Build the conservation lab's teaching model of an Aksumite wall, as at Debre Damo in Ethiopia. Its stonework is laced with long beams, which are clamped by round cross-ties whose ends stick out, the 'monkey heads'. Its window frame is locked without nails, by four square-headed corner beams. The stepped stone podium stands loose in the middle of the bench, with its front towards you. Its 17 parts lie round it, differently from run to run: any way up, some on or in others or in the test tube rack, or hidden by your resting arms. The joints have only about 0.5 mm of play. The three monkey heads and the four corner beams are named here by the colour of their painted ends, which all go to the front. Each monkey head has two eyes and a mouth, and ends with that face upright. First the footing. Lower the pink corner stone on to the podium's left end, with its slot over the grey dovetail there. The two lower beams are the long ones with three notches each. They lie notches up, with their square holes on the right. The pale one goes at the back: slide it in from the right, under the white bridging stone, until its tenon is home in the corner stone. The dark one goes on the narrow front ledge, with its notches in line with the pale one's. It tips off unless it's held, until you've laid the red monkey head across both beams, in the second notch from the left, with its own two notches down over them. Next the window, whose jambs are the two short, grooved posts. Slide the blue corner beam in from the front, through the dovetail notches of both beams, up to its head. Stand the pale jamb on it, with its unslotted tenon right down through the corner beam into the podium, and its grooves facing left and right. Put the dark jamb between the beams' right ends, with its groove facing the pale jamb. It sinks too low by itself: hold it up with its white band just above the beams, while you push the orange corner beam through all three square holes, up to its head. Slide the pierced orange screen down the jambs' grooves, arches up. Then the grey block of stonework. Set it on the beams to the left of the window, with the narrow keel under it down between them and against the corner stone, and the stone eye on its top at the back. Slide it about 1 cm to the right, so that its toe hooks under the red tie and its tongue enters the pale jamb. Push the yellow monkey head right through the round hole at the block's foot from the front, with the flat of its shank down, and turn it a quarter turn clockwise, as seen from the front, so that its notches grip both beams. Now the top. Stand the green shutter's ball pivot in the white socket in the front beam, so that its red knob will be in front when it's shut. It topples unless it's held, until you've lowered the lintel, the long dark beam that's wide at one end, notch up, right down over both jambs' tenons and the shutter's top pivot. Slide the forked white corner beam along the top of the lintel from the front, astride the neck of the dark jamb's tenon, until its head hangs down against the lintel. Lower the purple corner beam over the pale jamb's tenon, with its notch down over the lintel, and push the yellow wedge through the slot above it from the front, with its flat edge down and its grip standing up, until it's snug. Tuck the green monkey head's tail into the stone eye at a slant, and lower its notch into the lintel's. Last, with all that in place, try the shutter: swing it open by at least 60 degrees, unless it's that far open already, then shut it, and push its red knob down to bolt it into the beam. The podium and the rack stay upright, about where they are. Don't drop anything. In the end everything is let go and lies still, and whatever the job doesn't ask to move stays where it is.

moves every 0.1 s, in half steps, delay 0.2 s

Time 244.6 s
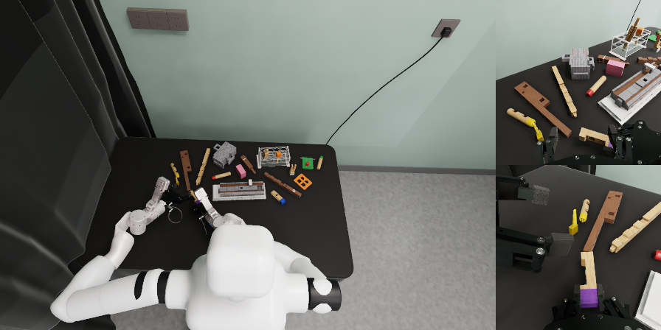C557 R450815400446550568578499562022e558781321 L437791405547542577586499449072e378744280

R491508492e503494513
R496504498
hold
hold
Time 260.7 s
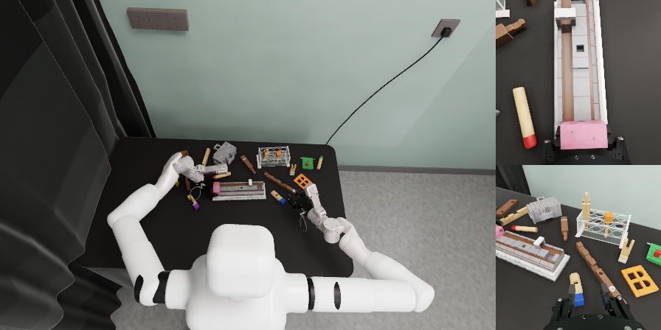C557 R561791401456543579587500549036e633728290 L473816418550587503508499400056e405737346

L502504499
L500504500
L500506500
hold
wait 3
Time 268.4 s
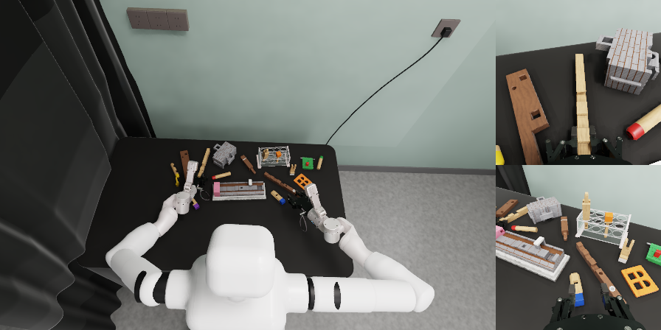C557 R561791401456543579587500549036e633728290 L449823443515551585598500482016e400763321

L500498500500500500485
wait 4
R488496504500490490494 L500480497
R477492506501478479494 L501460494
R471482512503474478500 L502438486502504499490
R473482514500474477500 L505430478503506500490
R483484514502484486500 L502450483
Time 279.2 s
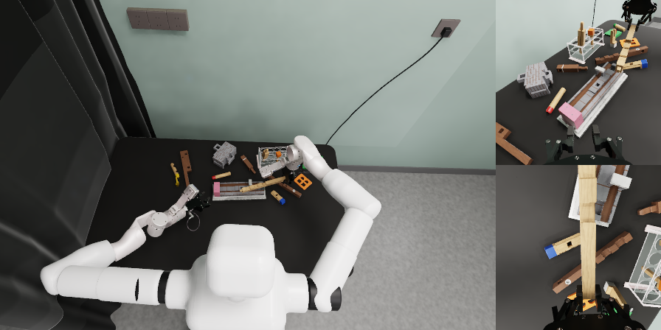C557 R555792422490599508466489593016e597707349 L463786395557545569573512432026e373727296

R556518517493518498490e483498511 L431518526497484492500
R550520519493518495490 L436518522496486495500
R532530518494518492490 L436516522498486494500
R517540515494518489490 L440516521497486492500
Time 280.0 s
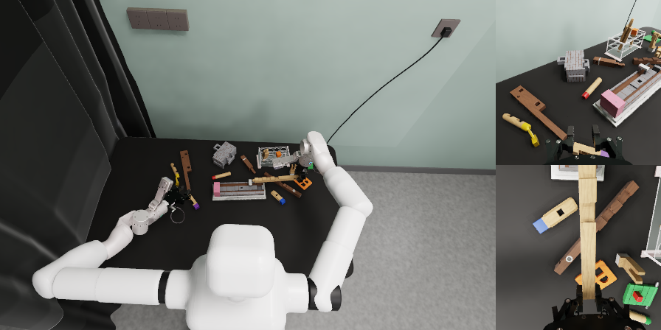C557 R570800428496600502488497599016e591711352 L439790405547542577585500448026e372722294

R509524505498506494490 L497504500
R507520505499506496490
R503516500
R503514500
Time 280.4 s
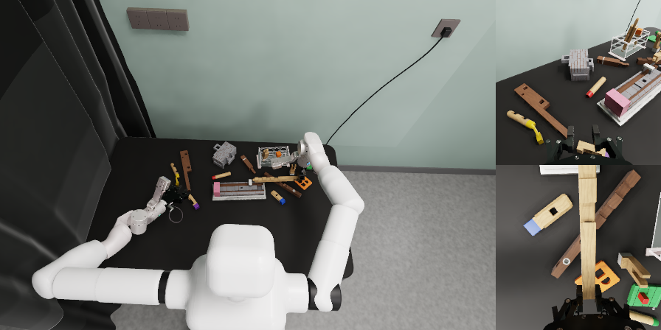C557 R571804429499600501492499600016e587712354 L438791405547542578586500448026e372722294

R503516500
R502518499
R500516497
R502510499
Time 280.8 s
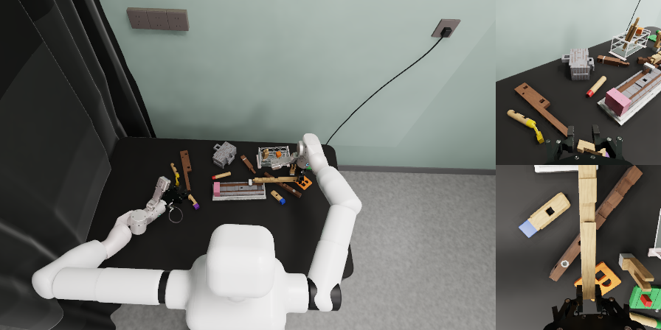C557 R571807430500600501494499600016e586714355 L438791405547542578586500448026e372722294

R500506500
hold
hold
hold
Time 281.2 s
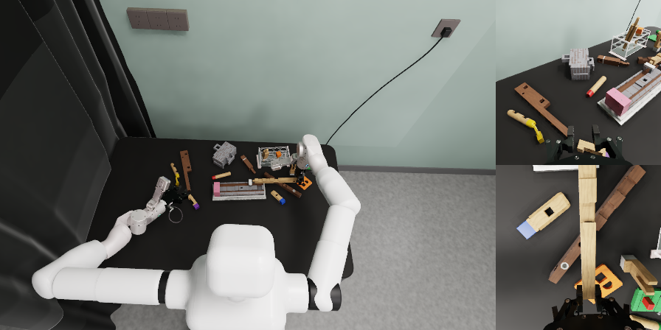C557 R571808430500600501494499600016e586715355 L438791405547542578586500448026e372722294

hold
R500504497
R502504496497498500490
R502504496
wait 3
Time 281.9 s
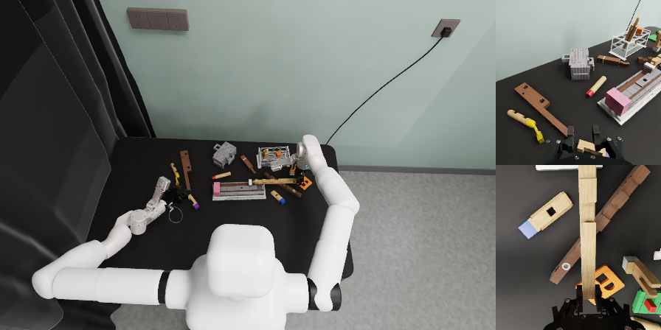C557 R572809429500600500493500600016e585716355 L438791405547542578586500448026e372722294

hold
R500502500499500498507
R500506500
R500508500
R500508500
R500506497
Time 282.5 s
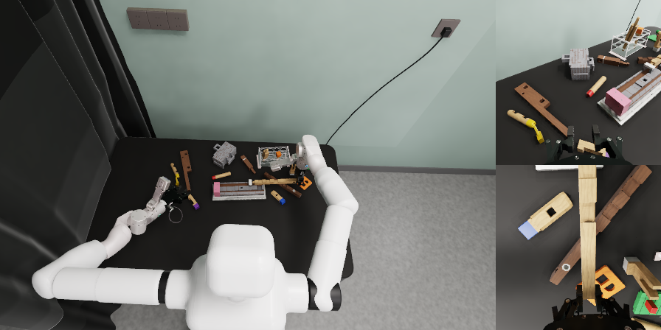C557 R571809429500600499493501600016e584716355 L438791405547542578586500448026e372722294

R501504494
R502502496
hold
R502502499
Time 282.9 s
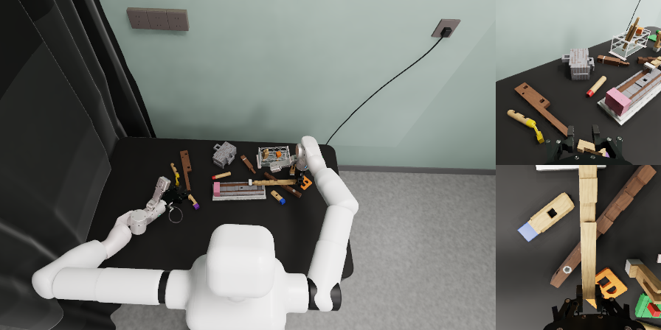C557 R571811428500600499493501600016e585717355 L438791405547542578586500448026e372722294

R502504499
R503506500
R503508500
R500506500
hold
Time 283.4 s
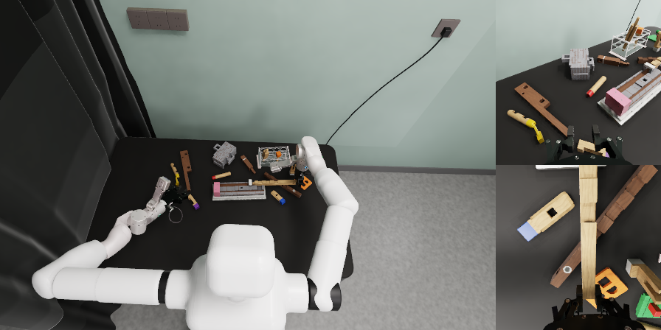C557 R572811428500600499493501600016e585717355 L438791405547542578586500448026e372722294

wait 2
R494500499502500499509
R487500500
R483498498
R482498499
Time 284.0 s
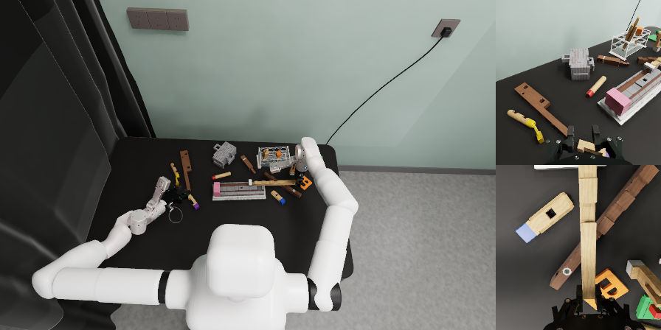C557 R571812428501600500493500600016e584717355 L438791405547542578586500448026e372722294

R480498500
R478498502
R470496501
R462498500
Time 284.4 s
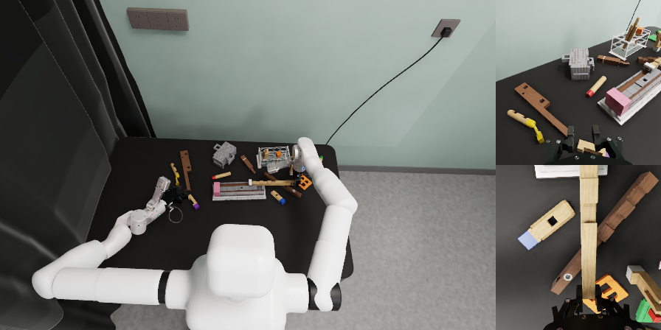C557 R568812428501600500493500600017e583717356 L438791405547542578586500448026e372722294

R458498498
R459498497
R468498498
R476498499
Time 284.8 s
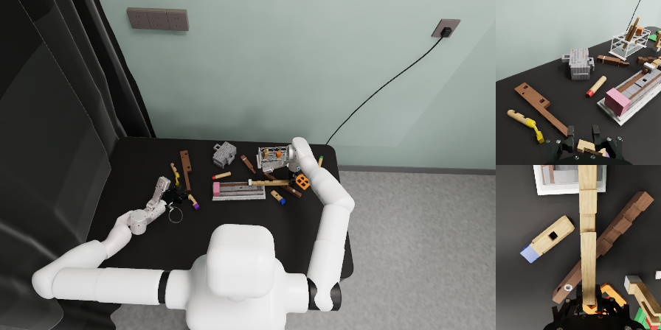C557 R563812428502600500493500600016e581717356 L438791405547542578586500448026e372722294

R480498500
R479498499
R479498499
R482498499
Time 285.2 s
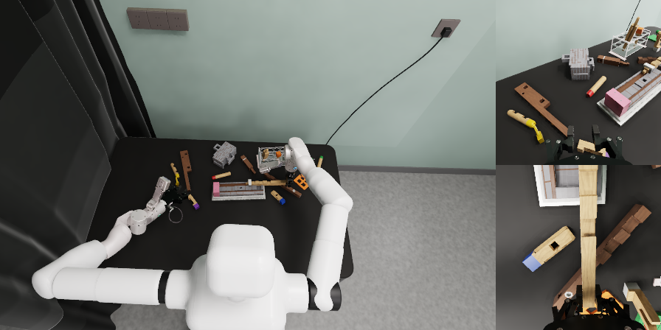C557 R559812428501600500493500600016e580716357 L438791405547542578586500448026e372722294

R479498499
R484498500
R490498500
R493498501
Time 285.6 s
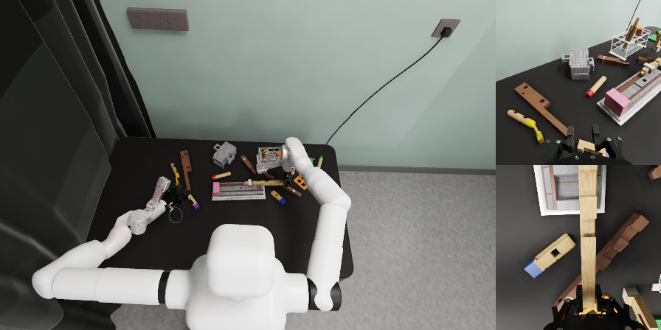C557 R556812428501600500493500600016e579716357 L438791405547542578586500448026e372722294

R494498499
R497498500
hold
hold
hold
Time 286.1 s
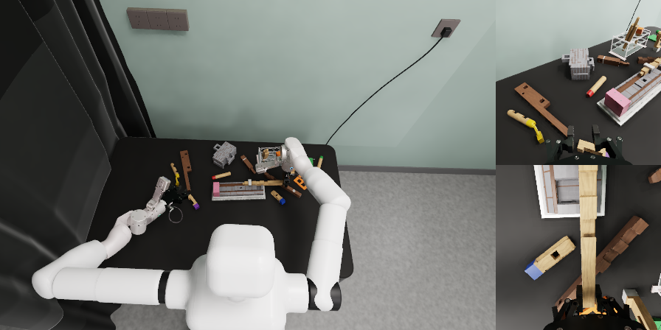C557 R555812427501600500493500600016e578716357 L438791405547542578586500448026e372722294

hold
R503500500
R504500502499500498500
R507500502
R507502502
R508504501
R507502499
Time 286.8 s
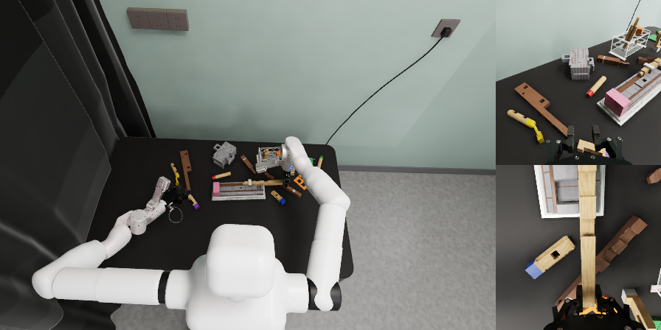C557 R556811428501600499493501600016e578716357 L438791405547542578586500448026e372722294

R503502500
R499502498
R498500501
R498502501
hold
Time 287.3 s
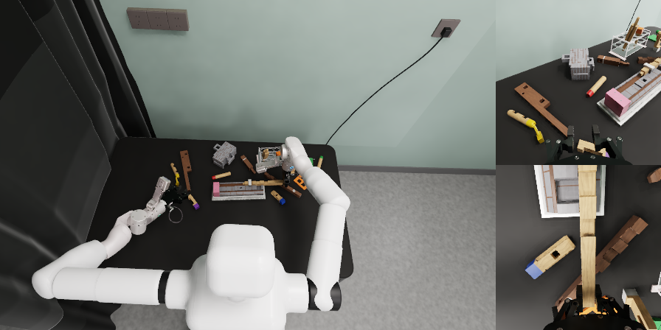C557 R555811428501600499493501600016e578717357 L438791405547542578586500448026e372722294

R501504502
R502504499
hold
R500500497
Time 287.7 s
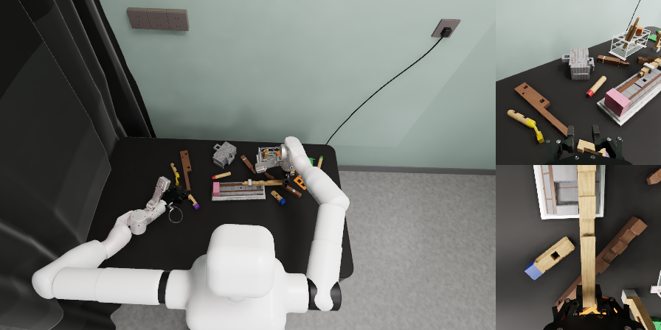C557 R555812428501600499493501600017e578717357 L438791405547542578586500448026e372722294

hold
R500498500
R501498502
R500498503
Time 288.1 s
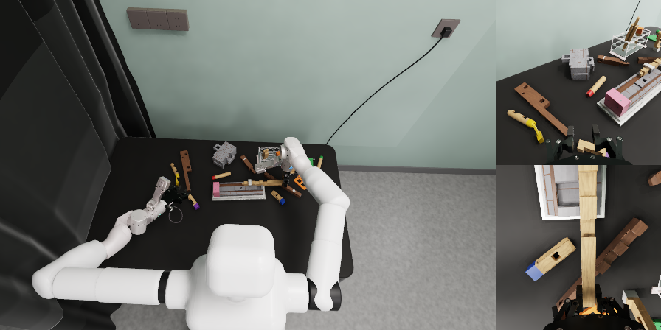C557 R555812427501600499493501600016e578717357 L438791405547542578586500448026e372722294

R500500503
R494502502
R490502500
R486502498
